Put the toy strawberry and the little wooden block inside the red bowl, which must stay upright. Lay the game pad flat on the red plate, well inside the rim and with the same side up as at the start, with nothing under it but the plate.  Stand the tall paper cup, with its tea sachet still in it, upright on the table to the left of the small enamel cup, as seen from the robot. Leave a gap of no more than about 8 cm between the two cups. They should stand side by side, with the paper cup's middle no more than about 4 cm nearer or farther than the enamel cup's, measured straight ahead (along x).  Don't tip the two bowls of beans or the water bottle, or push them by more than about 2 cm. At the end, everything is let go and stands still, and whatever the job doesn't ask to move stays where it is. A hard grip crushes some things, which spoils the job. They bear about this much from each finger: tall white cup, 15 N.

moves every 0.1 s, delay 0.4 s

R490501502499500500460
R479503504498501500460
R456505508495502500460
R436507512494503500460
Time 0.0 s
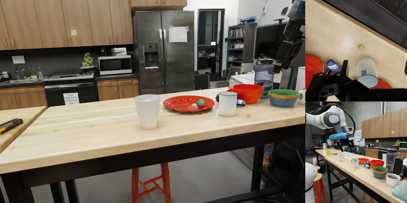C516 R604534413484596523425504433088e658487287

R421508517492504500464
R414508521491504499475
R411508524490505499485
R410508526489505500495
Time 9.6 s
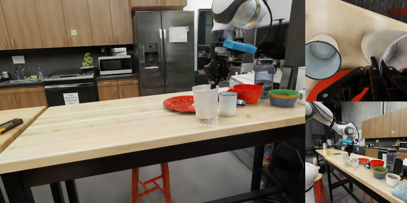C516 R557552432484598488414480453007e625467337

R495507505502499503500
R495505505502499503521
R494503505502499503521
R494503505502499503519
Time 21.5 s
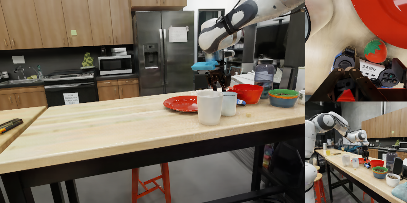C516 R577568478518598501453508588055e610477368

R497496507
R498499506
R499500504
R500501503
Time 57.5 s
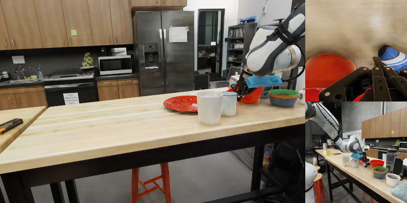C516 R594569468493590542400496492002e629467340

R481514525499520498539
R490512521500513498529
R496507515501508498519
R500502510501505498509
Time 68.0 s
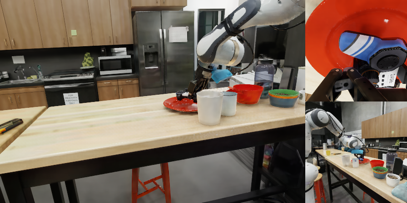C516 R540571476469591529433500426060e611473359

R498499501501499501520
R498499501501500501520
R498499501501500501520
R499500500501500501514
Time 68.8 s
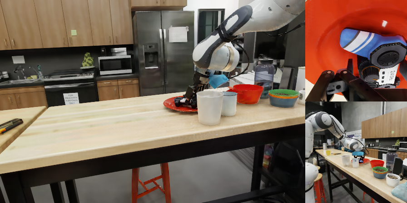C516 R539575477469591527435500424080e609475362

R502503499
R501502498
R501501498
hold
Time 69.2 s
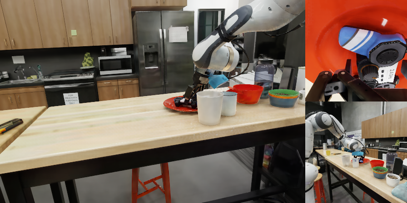C516 R539575477468591527435500424080e609475362

hold
hold
hold
hold
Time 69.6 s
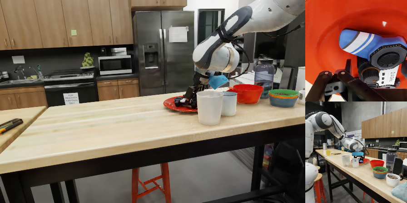C516 R539576477469591527435500424080e609475362

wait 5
R500489499
R500479499
R502457497
R504440494
R509433486
R515434480497501498500
R516449479497501497500
R516464482497502497500
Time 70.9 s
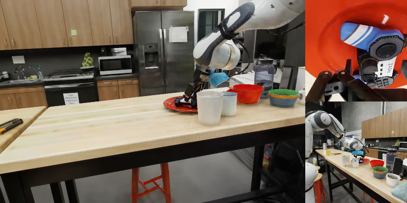C516 R538568476467590529436501424080e611473359

R512483489498502497500
R510496494498502497500
R508504497497502496500
R507506498497502496500
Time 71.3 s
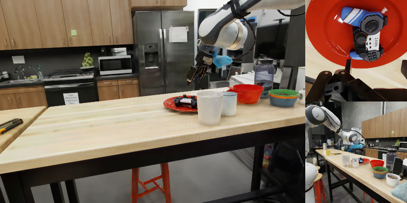C516 R540549472465589528436500423080e616470351

R507504499498502497500
R506504499498502497500
R505503500498502497500
R503501500
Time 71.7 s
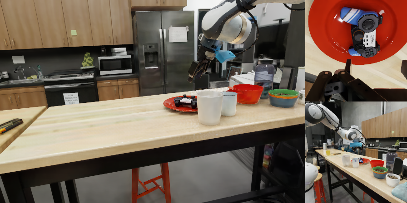C516 R541547470466590528437500423080e618469349

R500500500
R498498501
R497498501
R497498501
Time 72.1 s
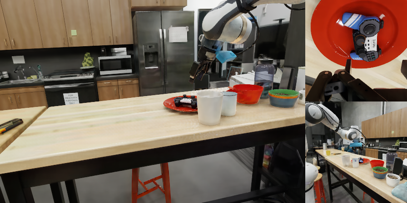C516 R543549470469591527435500424080e618469349

R498498501
R498499501
hold
hold
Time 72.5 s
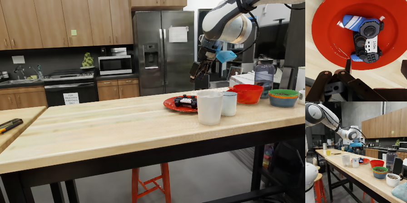C516 R543548470469591527435500424080e618469349

R500501501
R500502501
R500502501
R499501501
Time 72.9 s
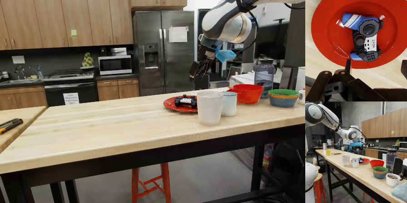C516 R543548470469591527435500424080e618469349

R499501501
hold
hold
hold
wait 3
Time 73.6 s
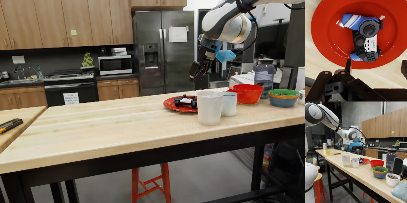C516 R543548470469591527435500424080e618469349

hold
hold
hold
hold
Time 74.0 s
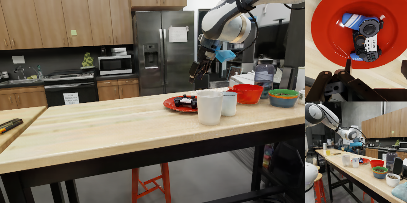C516 R543548470469591527435500424080e618469349

done
